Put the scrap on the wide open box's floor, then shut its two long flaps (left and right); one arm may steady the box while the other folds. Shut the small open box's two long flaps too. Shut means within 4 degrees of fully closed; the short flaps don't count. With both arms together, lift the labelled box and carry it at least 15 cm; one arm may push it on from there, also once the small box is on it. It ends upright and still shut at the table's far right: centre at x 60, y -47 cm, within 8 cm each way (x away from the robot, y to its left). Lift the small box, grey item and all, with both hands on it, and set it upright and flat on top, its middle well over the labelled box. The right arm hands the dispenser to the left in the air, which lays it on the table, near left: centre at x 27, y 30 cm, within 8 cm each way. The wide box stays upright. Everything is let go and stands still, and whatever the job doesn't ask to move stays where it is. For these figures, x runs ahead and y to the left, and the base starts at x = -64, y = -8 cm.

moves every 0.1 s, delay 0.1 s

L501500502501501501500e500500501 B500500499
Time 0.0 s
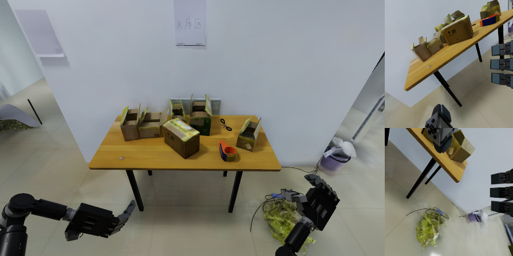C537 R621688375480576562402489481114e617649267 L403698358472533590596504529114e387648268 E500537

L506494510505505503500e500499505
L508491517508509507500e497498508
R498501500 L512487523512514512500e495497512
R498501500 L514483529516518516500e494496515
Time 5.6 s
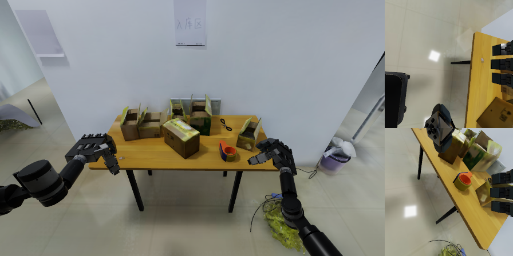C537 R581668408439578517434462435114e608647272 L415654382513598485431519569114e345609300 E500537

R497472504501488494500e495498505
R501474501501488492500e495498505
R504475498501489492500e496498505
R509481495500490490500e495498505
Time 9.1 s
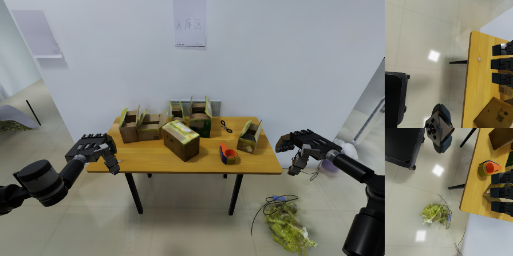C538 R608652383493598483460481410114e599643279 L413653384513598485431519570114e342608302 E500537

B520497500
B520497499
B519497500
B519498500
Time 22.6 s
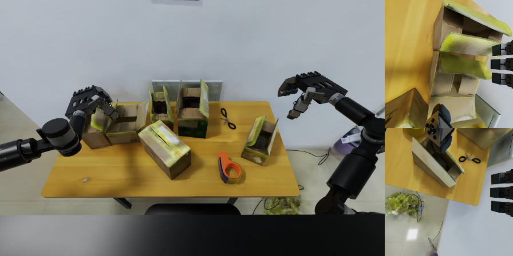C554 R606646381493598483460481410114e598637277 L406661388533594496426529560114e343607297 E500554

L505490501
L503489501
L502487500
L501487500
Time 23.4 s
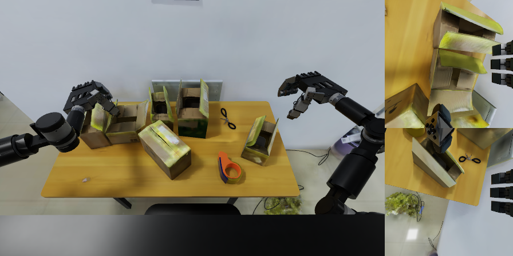C554 R606646381493598483460481410114e598637277 L408655388533594495426529561114e343605299 E500554

L506504500499500501500e506504503
L521511501494501504500e521510513
L541515501489504507500e537513523
L555511501488507509500e546509530
L556504500490509509500e546503530
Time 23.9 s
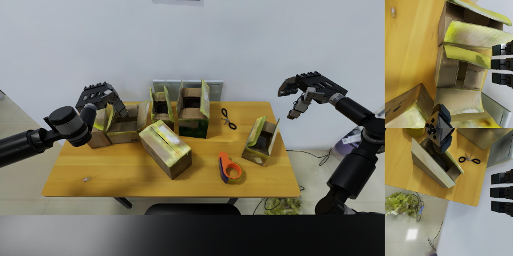C554 R606646381493598483460481410114e598637276 L419659388524596484426529560114e352608305 E500554

L540498501494507506500e532500521
L517498501498503502500e514499509
L504499500
hold
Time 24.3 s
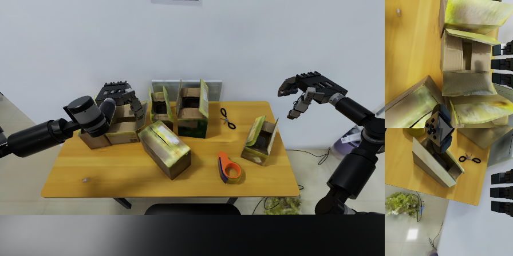C554 R606646381493598483460481410114e598637276 L432659388515596475428528564114e363609312 E500554

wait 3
L499507500
L499512500
L499511499
L499512499
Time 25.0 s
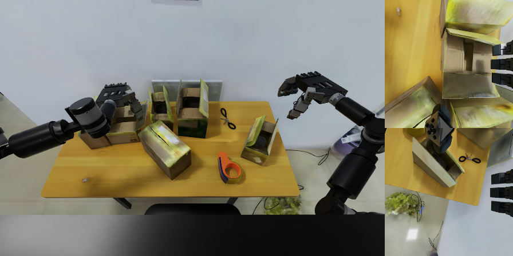C554 R606646381493598483460481410114e598637276 L431662388516595475428529563114e363610312 E500554

L499514500
L499512499
L499511499
L499513500
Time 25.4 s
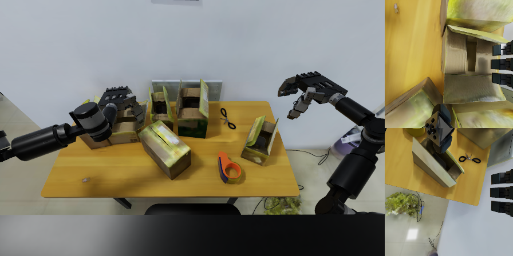C554 R606646381493598483460481410114e598637276 L431667388516595475428529563114e364611310 E500554

L499512500
L499512499
L499513499
L500511499
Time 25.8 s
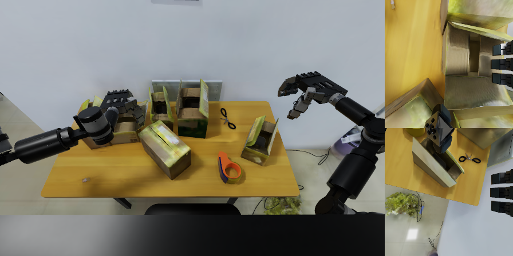C554 R606646381493598483460481410114e598637276 L431672388516595475428529563114e364613309 E500554

L495502499
L491494499
L489493500
L490492500
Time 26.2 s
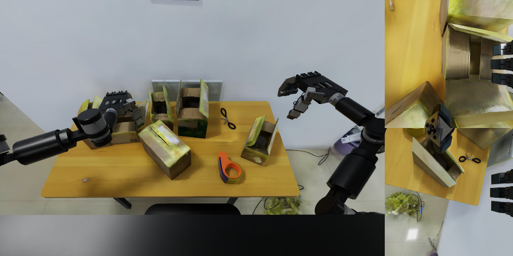C554 R606646381493598483460481410114e598637276 L428673388515596475428528564114e362612308 E500554

L489492499
L490493499
L489494499
L487495499
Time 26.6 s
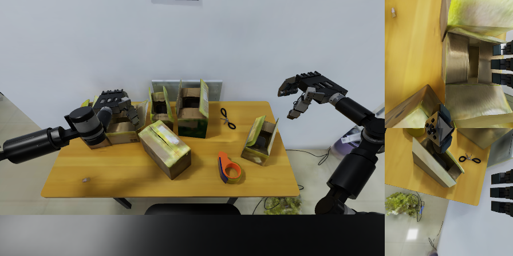C554 R606646381493598483460481410114e598637276 L424670387515596475428528564114e358610308 E500554

L488497500
L488498500
L487499499
L488500499
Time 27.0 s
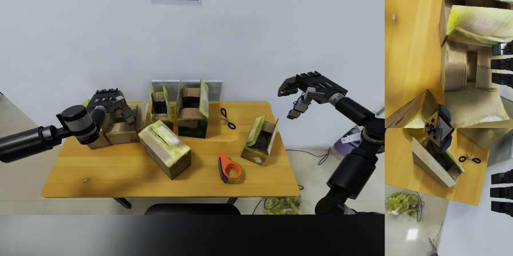C554 R606646381493598483460481410114e598637276 L419668387515596475428528563114e354607307 E500554

L487500499
L486500498
L487500498
L495505496502501500500
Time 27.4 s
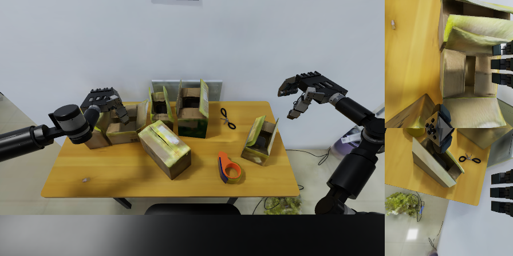C554 R606646381493598483460481410114e598637276 L414667387515596475428528563114e350605306 E500554

L502509493505503501500
L503509492505503501500
L503508493504503500500
L502508494504503501500
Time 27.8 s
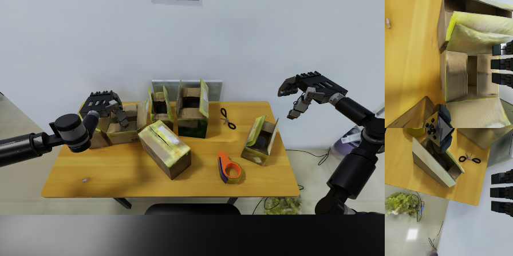C554 R607646381493598483460481410114e598637276 L414670385514597480430524567114e348606304 E500554

L502507494504503501500
L502506495503502500500
L502506495503502501500
L502506496503502501500
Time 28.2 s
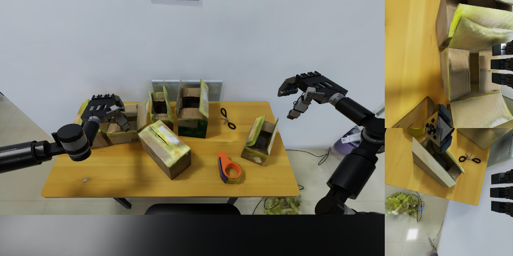C554 R607646381493598483460481410114e598637276 L416672382513598485432520571114e348608301 E500554

L502505496503501500500
L501504496502501500500
L501504496502502501500
L501504497
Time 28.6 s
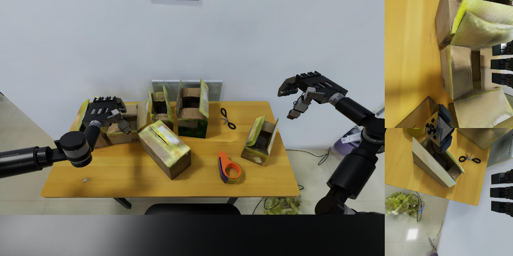C554 R607646381493598483460481410114e598637276 L417674381513598488434517573114e348610299 E500554

L501504498501501500500
L501503498502501500500
L500503498
L501503498
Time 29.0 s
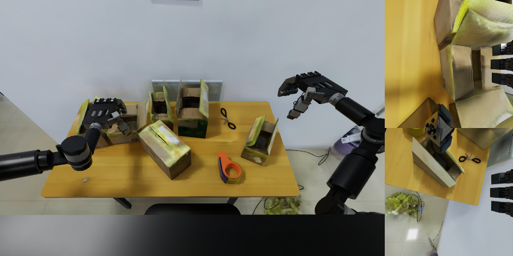C554 R607646381493598483460481410114e598637276 L417675380512599491435515575114e348611298 E500554

L501502498501501500500
L501502498
L500502498501501500500
L500502498
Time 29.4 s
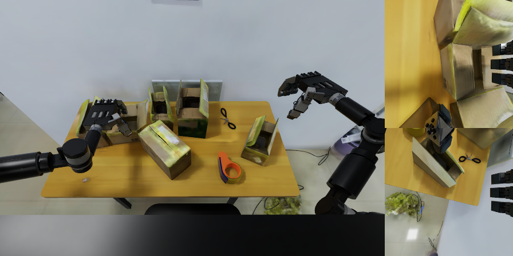C554 R607646381493598483460481410114e598637276 L418676379512599492436514576114e349612298 E500554

L500503498501500500500
L500502499502500500500
L501502498
L501502498501501501500
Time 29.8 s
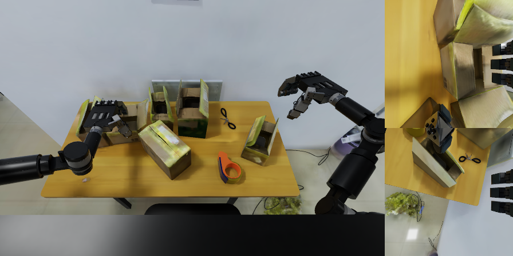C554 R607646381493598483460481410114e598637276 L418677378512599493437513576114e349612297 E500554

L501502499
L500502499501501500500
L500502498
hold
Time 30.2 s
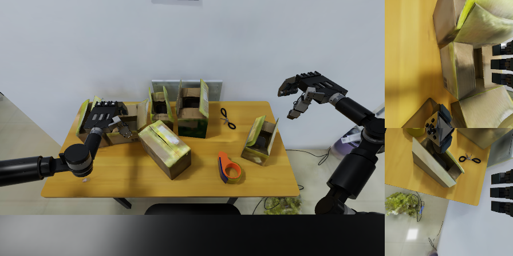C554 R607646381493598483460481410114e598637277 L418677378512599495437512577114e349613296 E500554

hold
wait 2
L501506501500499500500
L501512501500497500500
L502515500500496500500
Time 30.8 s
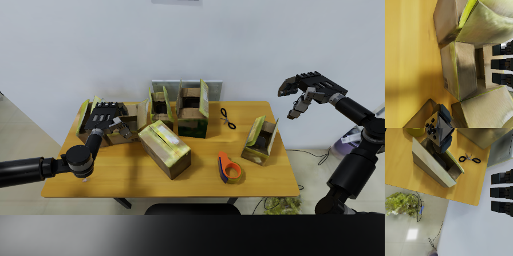C554 R607646381493598483460481410114e598637277 L418680378512599495437512577114e350614296 E500554

L501515500501496500500
L501510500
L501510500
L500512500
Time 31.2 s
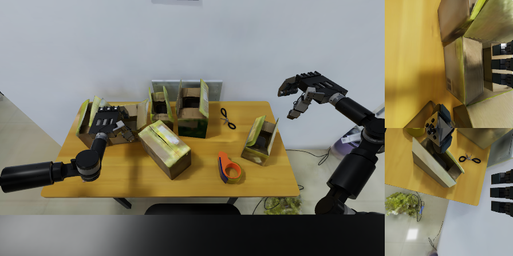C554 R606646381493598483460481410114e598637277 L419685378512599496434511574114e354618295 E500554

L500515500
L500515500
L500510499
L500510500
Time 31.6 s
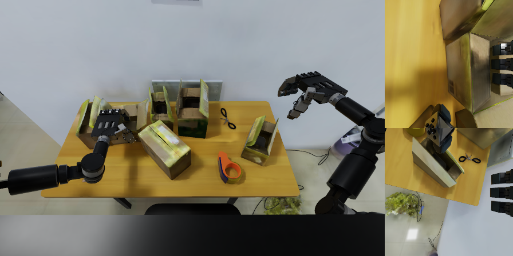C554 R606646381493598483460481410114e598637277 L418690378512599496433511574114e357621293 E500554

L500513501
L500515500
L500514499
L501510499
